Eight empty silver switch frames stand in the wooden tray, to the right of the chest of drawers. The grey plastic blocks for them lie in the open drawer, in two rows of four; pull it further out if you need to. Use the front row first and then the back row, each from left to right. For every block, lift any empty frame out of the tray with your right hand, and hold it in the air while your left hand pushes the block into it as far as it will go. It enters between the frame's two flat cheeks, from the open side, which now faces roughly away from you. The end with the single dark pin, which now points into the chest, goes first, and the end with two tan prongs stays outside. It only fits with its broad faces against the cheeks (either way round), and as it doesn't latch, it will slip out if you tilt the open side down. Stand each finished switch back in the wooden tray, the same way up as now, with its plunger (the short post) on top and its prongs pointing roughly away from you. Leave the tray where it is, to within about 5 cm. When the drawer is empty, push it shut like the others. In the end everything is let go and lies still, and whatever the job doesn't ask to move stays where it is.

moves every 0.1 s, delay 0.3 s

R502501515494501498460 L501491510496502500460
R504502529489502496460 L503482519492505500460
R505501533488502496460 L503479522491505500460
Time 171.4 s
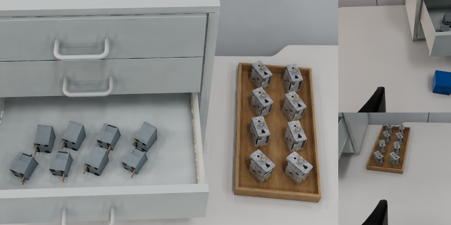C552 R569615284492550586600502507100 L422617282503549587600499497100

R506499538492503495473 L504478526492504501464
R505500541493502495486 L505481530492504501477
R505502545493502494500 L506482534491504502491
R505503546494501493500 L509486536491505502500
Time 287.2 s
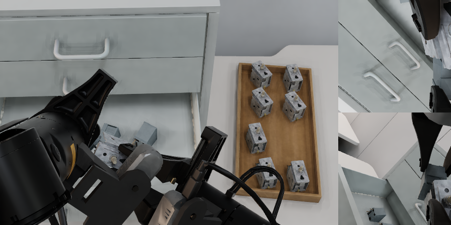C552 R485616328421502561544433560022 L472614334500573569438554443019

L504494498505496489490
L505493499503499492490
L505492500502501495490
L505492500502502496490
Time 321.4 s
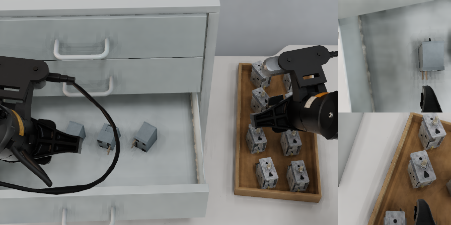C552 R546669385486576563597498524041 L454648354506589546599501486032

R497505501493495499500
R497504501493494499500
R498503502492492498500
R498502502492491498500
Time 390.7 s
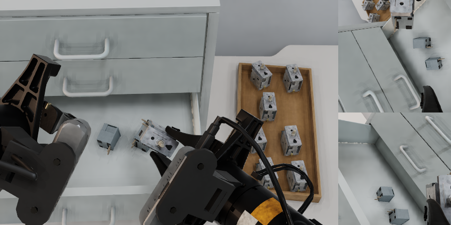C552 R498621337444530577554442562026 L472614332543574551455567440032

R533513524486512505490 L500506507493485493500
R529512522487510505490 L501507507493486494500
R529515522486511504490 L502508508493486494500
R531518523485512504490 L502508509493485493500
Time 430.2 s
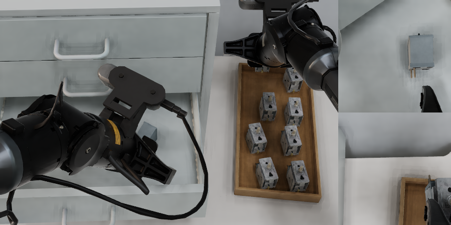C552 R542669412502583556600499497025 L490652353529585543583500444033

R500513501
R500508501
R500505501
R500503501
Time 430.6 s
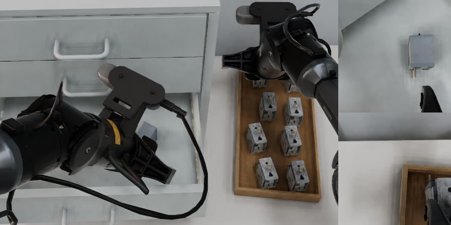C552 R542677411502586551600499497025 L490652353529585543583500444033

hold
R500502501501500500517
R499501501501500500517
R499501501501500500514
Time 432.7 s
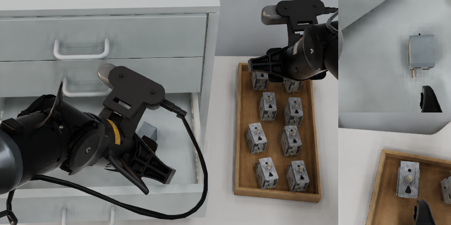C552 R550670405495585553600500508041 L490652353529585543583500444033

R508497499502498501500
R508498500502498501500
R509498500502498501500
R508498500
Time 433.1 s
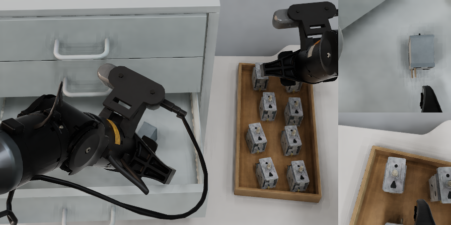C552 R555669404493583556599500513041 L490652353529585543583500444033

R505498500
R502498500
hold
hold
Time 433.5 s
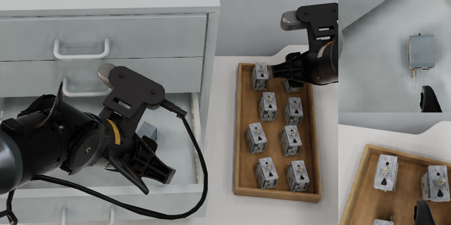C552 R557669404492582557599500514041 L490652353529585543583500444033

hold
R499507506 L501505506
R499513511 L501510511500498500500
R500515512501501500500 L500511512
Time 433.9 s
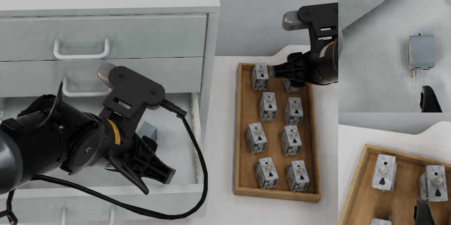C552 R558669404492582557599500515041 L490652353529585543583500444033

R500518509 L500511511
R500517508 L500508509
R500514507 L500507508
R500511506 L500505506
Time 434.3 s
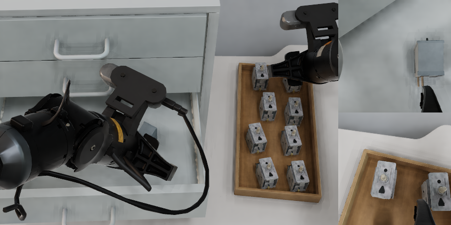C552 R557671407491581558599500515041 L490655356528586543584500445033

R500510505 L500504506
R500510505 L500504505
R500511505 L500505505
R500512505 L500505505
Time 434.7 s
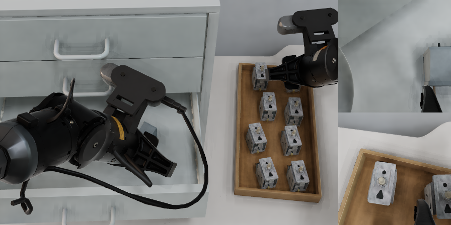C552 R557675408491581558599501514041 L490657358528585544584500446033

R500509504 L501503504
R500506502 L501501502
R500504502
R500503502
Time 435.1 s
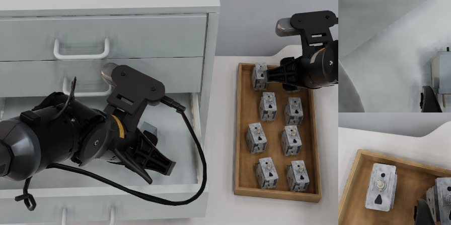C552 R557678409491581558599501514041 L489659360528586544584501446033

R500503501
R500504501
R500504501
R500504501
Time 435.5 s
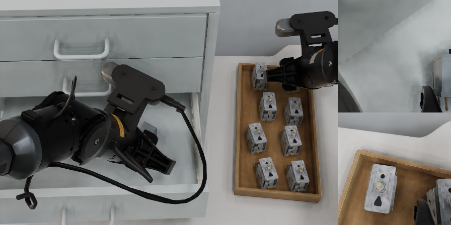C552 R557678410491581558599501514041 L489659360528585544584501446033

R500504501
R500504501
R500504501
R500504500
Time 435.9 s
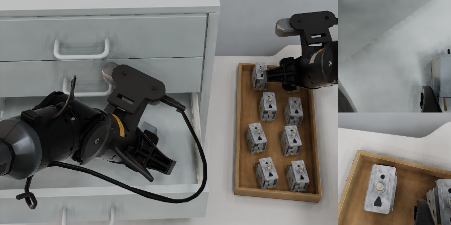C552 R557678410491581558599501514041 L490659360528585544584500446033

R500503500
R500502500
R500502500
hold
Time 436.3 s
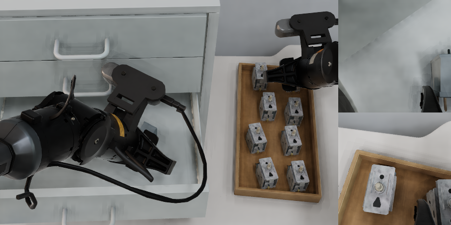C552 R557678410491581558599500514041 L490659360528585544584500446033

R500501500500500500460 L500500500500499500467
R500501500500500500460 L500500500500499500467
R500501500500500500474 L500500500500499500481
R500501500500500500475 L500501499500500500481
R500501500500500500475 L500500500500500500481
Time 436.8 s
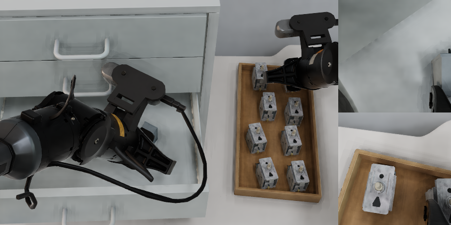C552 R557679410491581558599500514026 L490659360528585544584500446019

R500501500500500500475
R500482498503500500490 L501486486
R500464497506500501490 L503472472
R500445488510499500490 L501462463500501501490
R499431483515497500490 L499461459501503503490
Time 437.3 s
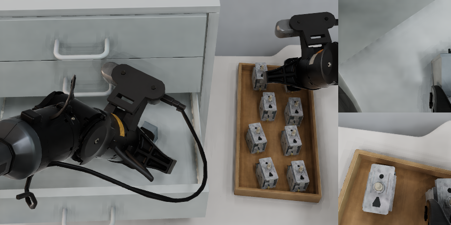C552 R557679410491581558599500514025 L490659360528585544584500446019

R497437477514495498490 L495472468501506506490
R495449473511494497490 L492482478501508508490
R494460470508494496490 L491488485502510509490
R494473477506495497490 L493493488501508508490
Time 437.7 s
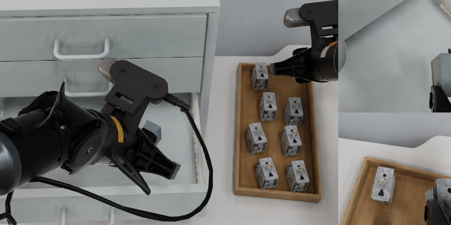C552 R558664405491576565599498515025 L491647351530584546583501445019

R489475476506495497490 L493493490502510508490
R486474473507493496490 L493492491503511509490
R483471467508492495490 L492490492504513510490
R486475475507493495490 L493492493502510508490
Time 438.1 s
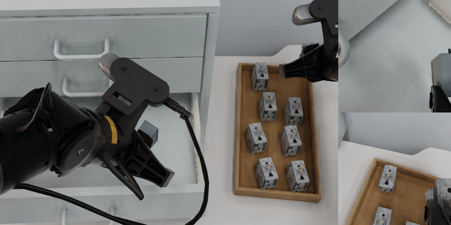C552 R557652397490570571598493521025 L489642348528584546578507438019

R484477475507493496490 L492492493502511508490
R481478472508492496490 L492491493503511509490
R477478467508490495490 L492488494504513509490
R481481475507492496490 L493489495503509507490
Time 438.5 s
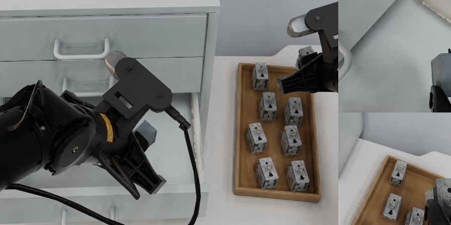C552 R553645388488566574595487527025 L488640347528585545569515430019

R480482476508491495490 L492489496503510507490
R477482474509490495490 L492487495503511507490
R472481469510488494490 L491486495504512508490
R478484477508491496490 L494488495503509506490
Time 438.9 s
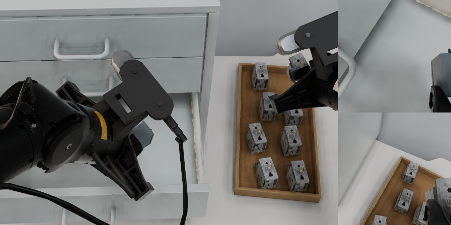C552 R548640380485562577592481533025 L487638346527585545559523423019

R477485478509491496490 L494488495503509507490
R474485476509490496490 L492488495503510508490
R469484471510489496490 L491486494504513509490
R466483470511488496490 L490485494504514509490
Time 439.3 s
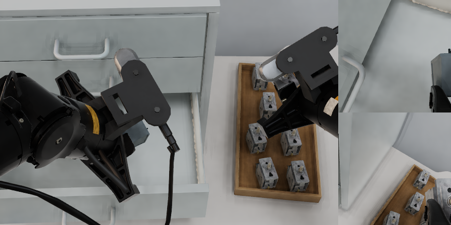C552 R540636371478556580586471543025 L485635345526585546546530417019

R465484471512488497490 L490485494504514509490
R466484472512488497490 L491485494504513509490
R465484473511487497490 L491485493504513509490
R465484473511487497490 L491486493504513509490
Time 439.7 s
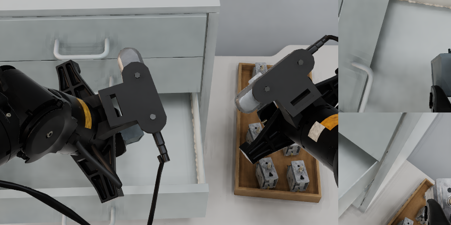C552 R530632362470549582578462550025 L483631344525585546531538413019

R465484473511488498490 L490486493504514509490
R476488480508492499490 L492490494502509507490
R476489480508492499490 L492490493502509506490
R473488478509491499490 L492489493502510507490
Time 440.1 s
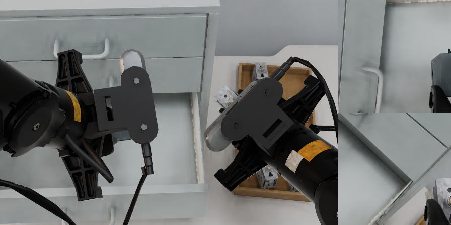C552 R518628354460541582568454557025 L481627343525585547513545412019

R468486474510489499490 L491487492503512508490
R476488480508492500490 L493490493502509506490
R476488479508492500490 L492490493502509506490
R473488476508491501490 L492489493502510507490
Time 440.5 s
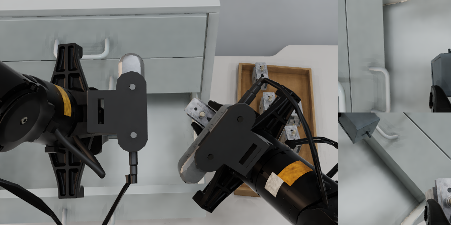C552 R508625347452535580560447559025 L479625343524585547500548412019

R468486472509489501490 L490488492503512508490
R476489478508492501490 L492490492502509506490
R477489477508492500490 L492490492502509506490
R474490474508491500490 L491490492502510507490
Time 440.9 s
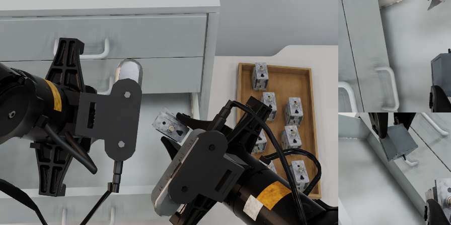C552 R499622340443528577553441561025 L477622342524585547486551415019

R470490470508490500490 L490489491502512508490
R477492477506493501490 L492490492502509506490
R488497488503496501490 L490488491502511508490
R496500496 L488486490503515510490
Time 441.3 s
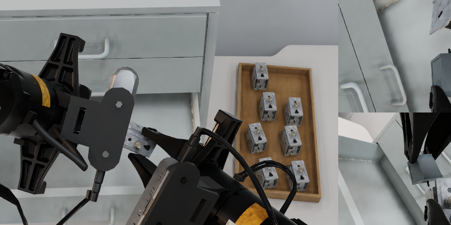C552 R489618333435521573546435560025 L475619341524585547472553420019

L485484489504519513490
L484483488505520513490
L488488489503514509490
L489490489503513509490
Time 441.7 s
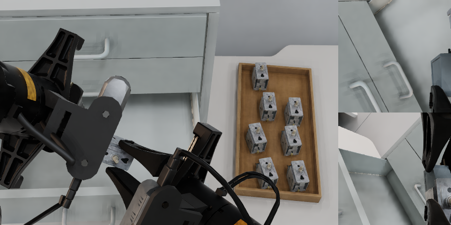C552 R485616328431518570544433560025 L472615339523585547456553427019

L490491489503513509490
L492493491502510507490
L497498492500506505490
L502501493499502503490
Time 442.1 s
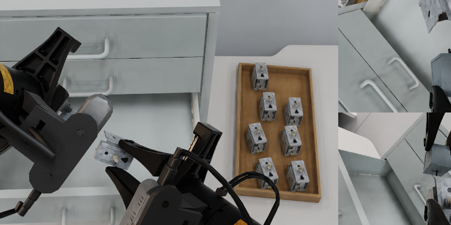C552 R485616329431517570544433560025 L469612338523585548440551438019

L505503493499501502490
L506504494499501502490
L506505495499501502490
L505506496499501503490
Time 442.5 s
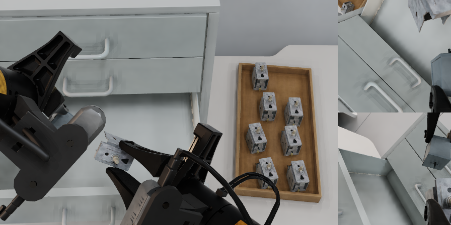C552 R485616328431517570544433560025 L468611336523585548432549445019

L503506496
L501505497
L500505498
L499505498
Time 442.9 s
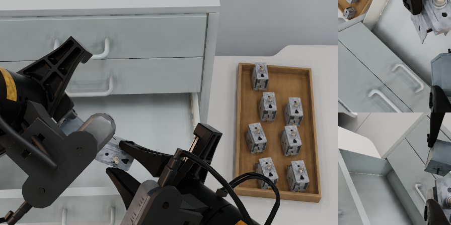C552 R485617328431517570544433560025 L470611335523585548431549447019

L499505498
L499505498
L499505498
L499505498
L499504498
L499504498
L499503498
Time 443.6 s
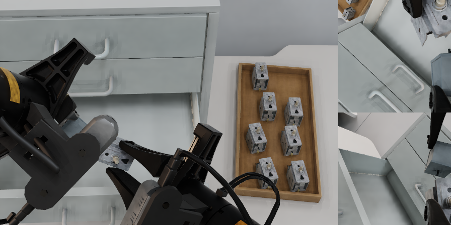C552 R485617328431517570544433560025 L471611335523585548430549447020

L499503498
L499503498
L499503498
L499503498
L499503498
L499503498
L499502498
L499502499
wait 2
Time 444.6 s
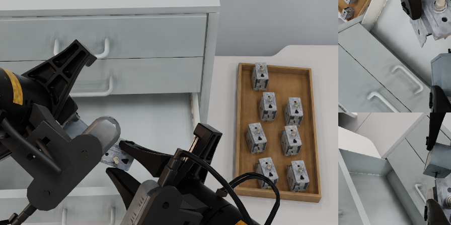C552 R485617328431517570544433560025 L471611335522585548430548447020

hold
L503502500501499500490
L506503500502498501490
L510504500
L512504501
L510502502
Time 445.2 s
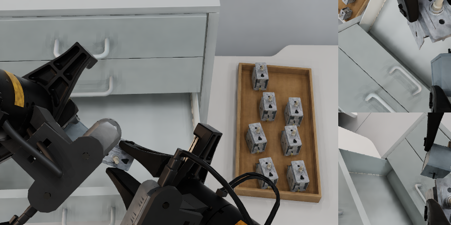C552 R485617328431517570544433560025 L471612334521586547430547446020

L508499504
L506496505
L506493506502500497490
L505493504504495490490
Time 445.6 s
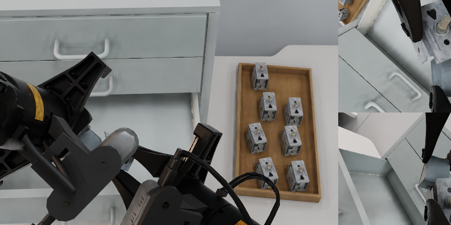C552 R485617328431517570544433560025 L474614334519586548430546445020

L504494503506491484490
L503496501507489482490
R500498500 L503495500507490483490
R500497500 L503494499507491484490
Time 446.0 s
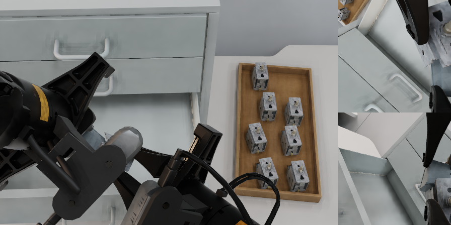C552 R485617328431518570544433560025 L474615334520585549432548444020

R499497500 L503494499506492485490
R499496500 L504493500505495489490
R499496500 L504492501504498493490
R499496501 L505491501503500495490
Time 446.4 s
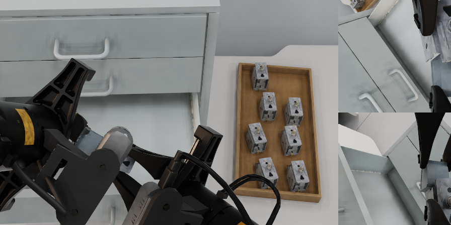C552 R485618328431518570544433560025 L474616334526579555447559439020

R499496500 L505491501503501496490
R499496500 L504491501503501496490
R499496500 L504491501503501496490
R499496500 L505491501503501496490
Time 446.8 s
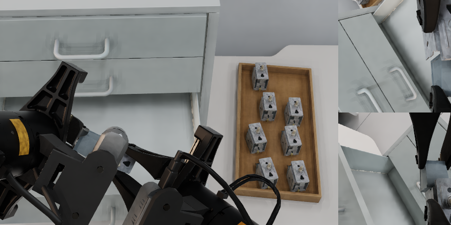C552 R485618328431518570544433560025 L474617333527577557452562438020

R499496500 L505491501503500496490
R499496500 L505491501503500496490
R499496500 L504492501503500496490
R499496500 L505492501503501496490
R499496500 L505491501503501496490
R499496500 L504491501503501496490
R499496500 L504489502502504502490
R499496500 L504487503501507507490
R499496500 L503486504499509510490
R499497500 L502488503497511513490
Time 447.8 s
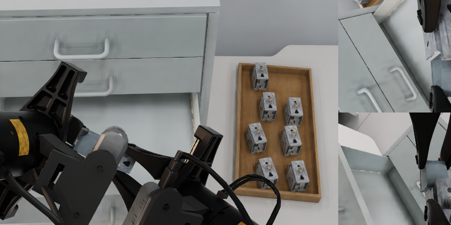C552 R485618328431518570544433560025 L474617333527577557452563439020

R499497500 L501490502496511513490
R499498500 L500490500496512513490
R500498500 L505494500497508508490
L509497499499505504490
